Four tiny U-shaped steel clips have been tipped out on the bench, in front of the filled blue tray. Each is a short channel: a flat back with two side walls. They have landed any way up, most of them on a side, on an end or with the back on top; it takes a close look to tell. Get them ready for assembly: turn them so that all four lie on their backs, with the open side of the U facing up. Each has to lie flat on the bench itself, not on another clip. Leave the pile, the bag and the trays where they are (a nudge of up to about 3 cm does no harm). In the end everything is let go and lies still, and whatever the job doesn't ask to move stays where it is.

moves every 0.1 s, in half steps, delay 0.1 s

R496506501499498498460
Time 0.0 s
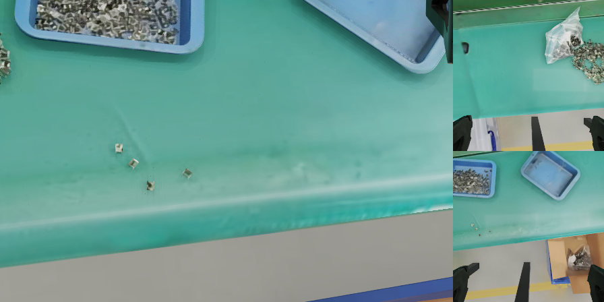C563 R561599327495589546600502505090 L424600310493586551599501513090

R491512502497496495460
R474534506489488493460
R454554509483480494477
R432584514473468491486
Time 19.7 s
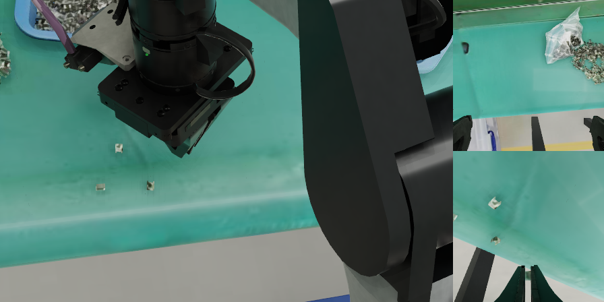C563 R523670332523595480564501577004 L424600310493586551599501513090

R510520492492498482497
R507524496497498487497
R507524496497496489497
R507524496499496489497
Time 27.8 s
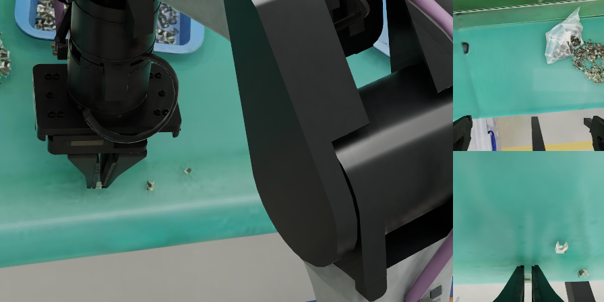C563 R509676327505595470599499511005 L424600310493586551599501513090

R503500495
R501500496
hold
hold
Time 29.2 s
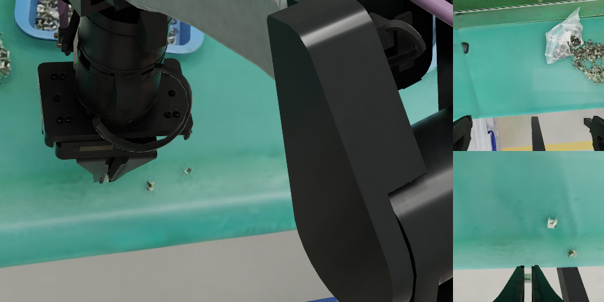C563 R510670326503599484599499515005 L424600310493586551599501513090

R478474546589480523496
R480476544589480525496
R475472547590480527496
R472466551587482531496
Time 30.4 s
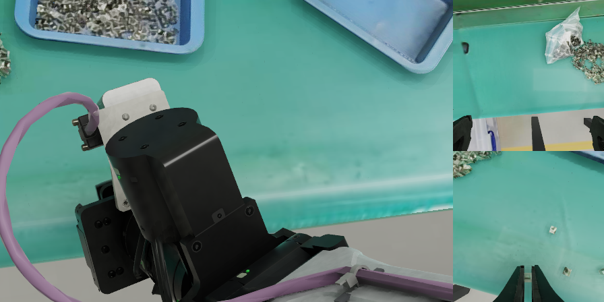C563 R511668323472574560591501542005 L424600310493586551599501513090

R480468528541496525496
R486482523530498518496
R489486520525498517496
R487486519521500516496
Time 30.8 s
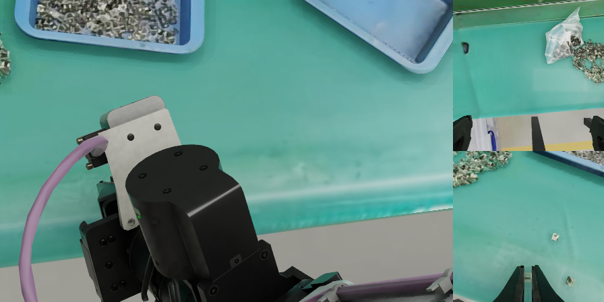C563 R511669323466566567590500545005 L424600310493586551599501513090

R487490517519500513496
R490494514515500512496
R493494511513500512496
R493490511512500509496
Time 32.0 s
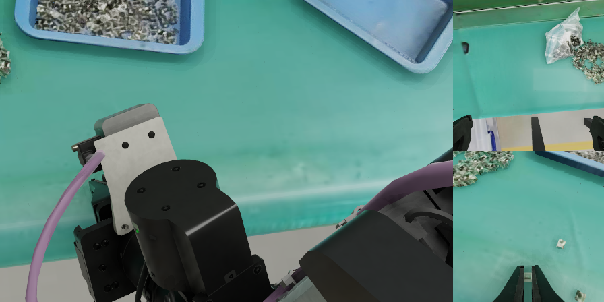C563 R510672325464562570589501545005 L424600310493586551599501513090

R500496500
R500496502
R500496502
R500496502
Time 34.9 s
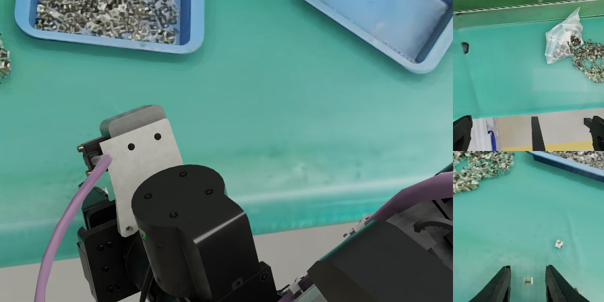C563 R510670325463560571589502545026 L424600310493586551599501513090

R498488491497486497500
R500488492497476497500
R508492492499464498500
R515496489499452498500
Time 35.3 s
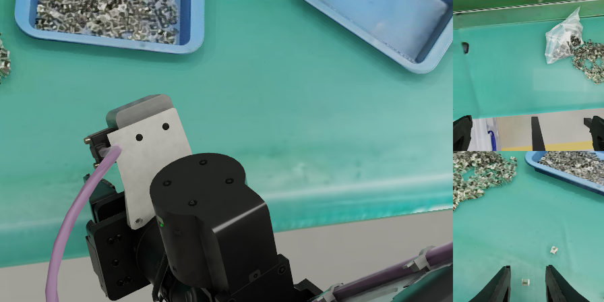C563 R510667325461559571588502547026 L424600310493586551599501513090

R530506487498444500500
R536512482498438501500
R536510487500440502500
R529506493501444504500
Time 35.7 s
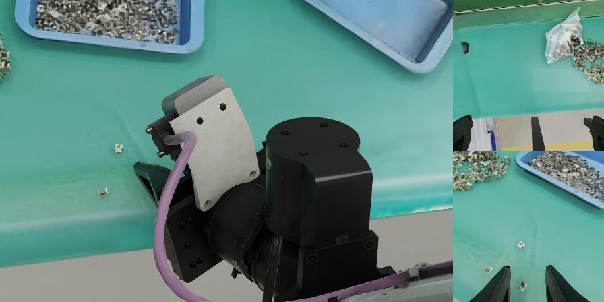C563 R521665328450558564579501561026 L424600310493586551599501513090

R516508502503456505500
R512516503501466504500
R498524493497476503500
R493524494497486503500
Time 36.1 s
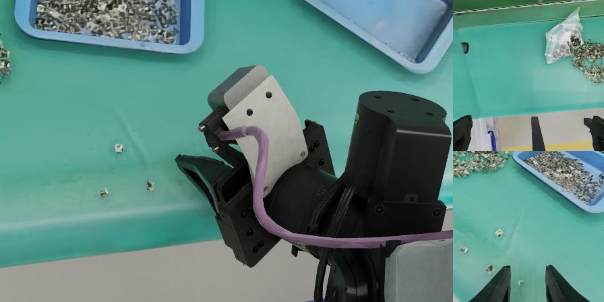C563 R527666331441556558570499571026 L424600310493586551599501513090

R487520493497490503500
R491518496497492503500
R491516496499494506500
R491518496497494505500
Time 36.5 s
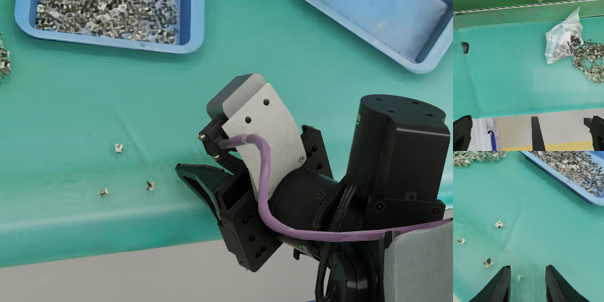C563 R527669330439557555567500574026 L424600310493586551599501513090

R491516494497494505500
R492514492495494505500
R492510492497494503500
R492510492495496503500
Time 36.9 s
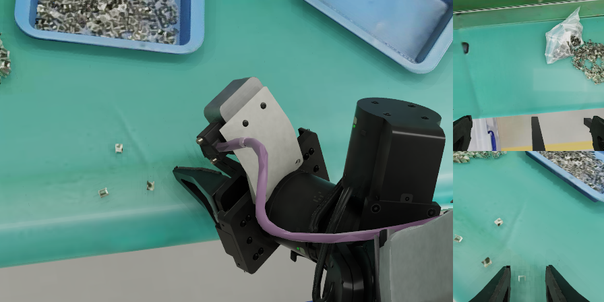C563 R527670330439557555567500574026 L424600310493586551599501513090

R492510492495496503500
R492510492495496505500
R492510490495496505500
R492510490495496505500
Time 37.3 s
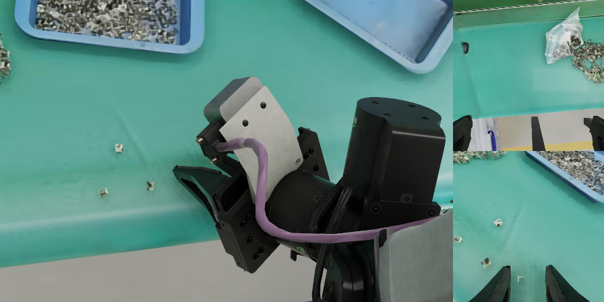C563 R527670331439557555567500575026 L424600310493586551599501513090

R494508492495496503500
R495504495
R497502497
R497502497
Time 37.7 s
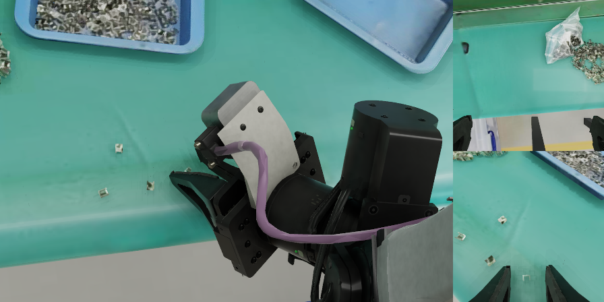C563 R526671330437557554566502575026 L424600310493586551599501513090

hold
hold
hold
R500500500500500500475
R500500500500500500475
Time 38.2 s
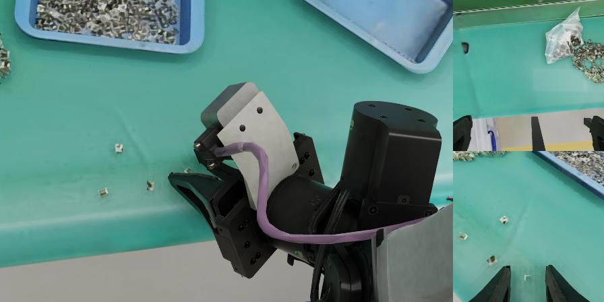C563 R526671330437557553566502576018 L424600310493586551599501513090

R500500500500500500490
hold
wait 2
R501498496496500499497
R502498492492500500497
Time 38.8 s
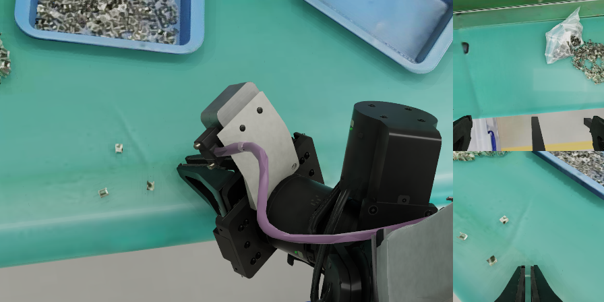C563 R526671330437557553566502576004 L424600310493586551599501513090

R505494489488502497497
R506490485485504494497
R508486484479508484497
R516486487475512475497
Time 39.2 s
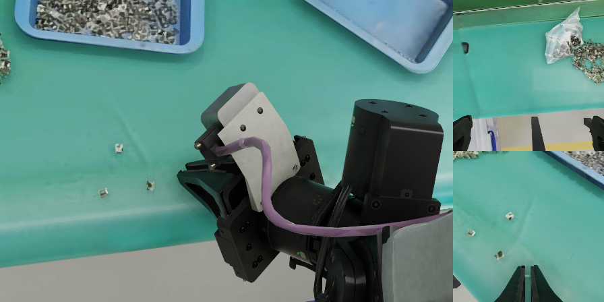C563 R526671328437559550565506575004 L424600310493586551599501513090

R520488487468518465497
R523494481460522457497
R526504478449526448497
R531508475443530442497
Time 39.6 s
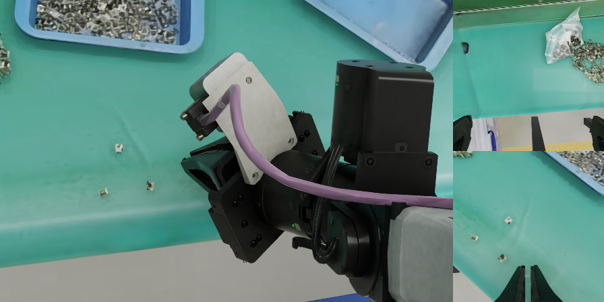C563 R526666329449573545569504572004 L424600310493586551599501513090

R534510472437532438497
R536510466434534436497
R537514462430532435497
R535508461428532436497
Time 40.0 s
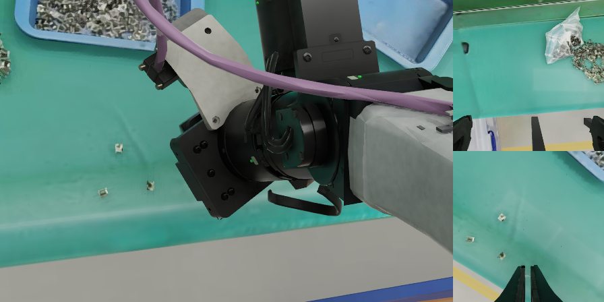C563 R525665331469590531576503565004 L424600310493586551599501513090

R533504467433530441497
R528498472438526445497
R524502477449520456497
R520508480458516462497
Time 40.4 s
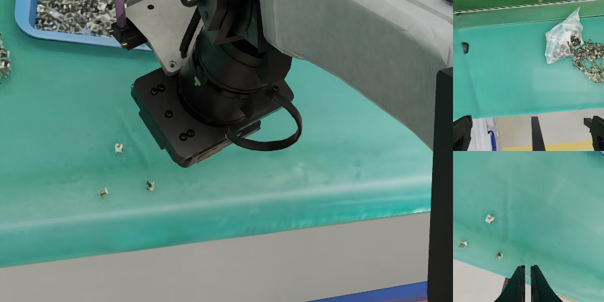C563 R524668334496600501584503554004 L424600310493586551599501513090

R520512480472512472497
R516514486481508479497
R516516486489504485497
R512520493495500488497
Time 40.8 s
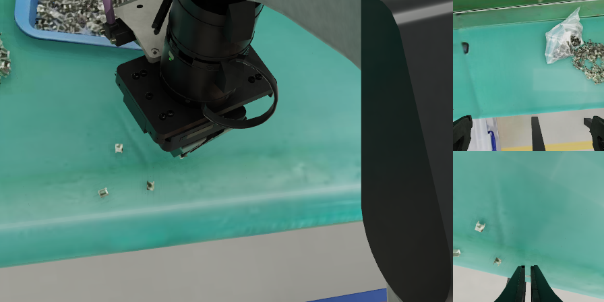C563 R524671334504599488587502549004 L424600310493586551599501513090

R512520493497500489497
R513520491497500489497
R515518489497500489497
R516514486497498489497
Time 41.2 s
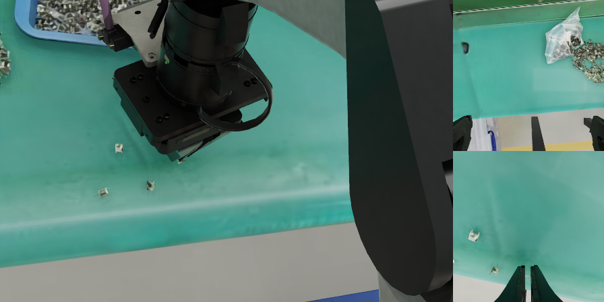C563 R524674334505599487588502548004 L424600310493586551599501513090

R516512486497498489497
R516510486497498489497
R514506487496498491497
R514506485494498490497
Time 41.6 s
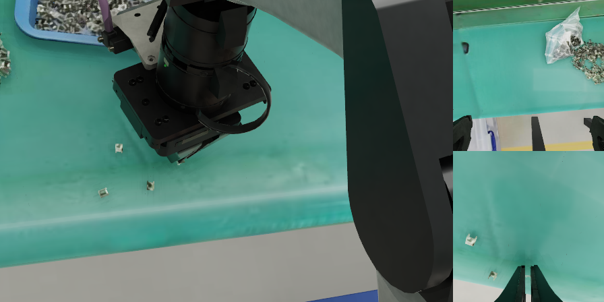C563 R524675334505599487588502548004 L424600310493586551599501513090

R515506483494498490497
R514506485494500490497
R512502487496500493497
R506500491497500495497
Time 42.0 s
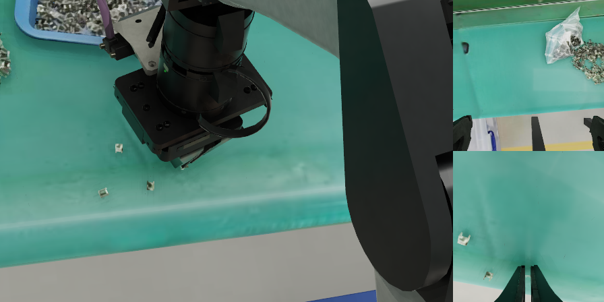C563 R525676333508599486587500549004 L424600310493586551599501513090

R504498493
R501498496
hold
hold
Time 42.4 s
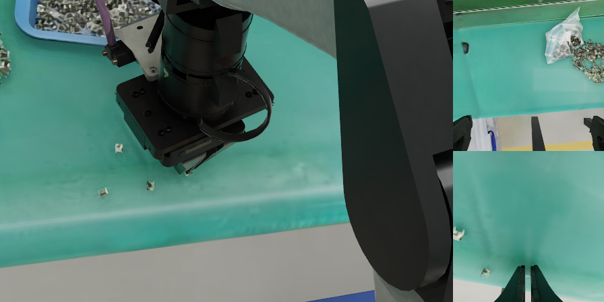C563 R526676332510598485587499549004 L424600310493586551599501513090

hold
R500498502500500500522
R500498502500500500522
R500498502500500500516
hold
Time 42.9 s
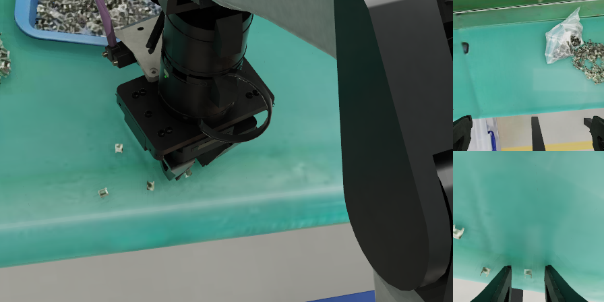C563 R526676332510598484587499549025 L424600310493586551599501513090

hold
hold
R499498504
R499498504
R499498504
R499498504
R499498504
R499498504
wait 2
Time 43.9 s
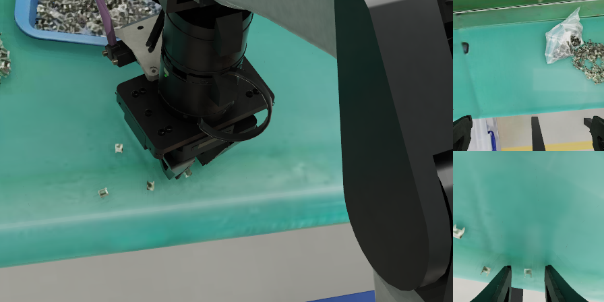C563 R526675332510598485587499549025 L424600310493586551599501513090

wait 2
R500496498
R501490496
R500484498
R500476500
R493472511507504504500
